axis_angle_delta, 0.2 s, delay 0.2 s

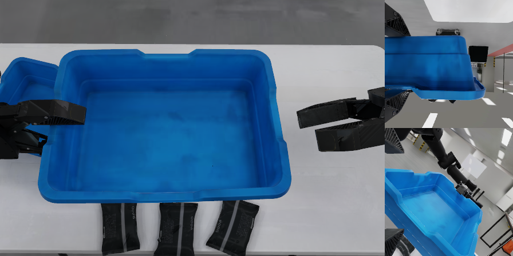R 358 -142 412, -17 96 -21, 66 -4 -75, 107. L 370 140 365, 9 -99 -4, 4 -4 100, 79. Camera 129 -21 845, 46 2 -89, 5 -100 0

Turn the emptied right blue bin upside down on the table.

right position: 0.2 0.0 0.6; rotation: 0.20 0.92 -0.32 17.0
left position: -1.0 0.2 2.5; rotation: -0.27 -0.91 -0.32 4.5; gripper: 3.7
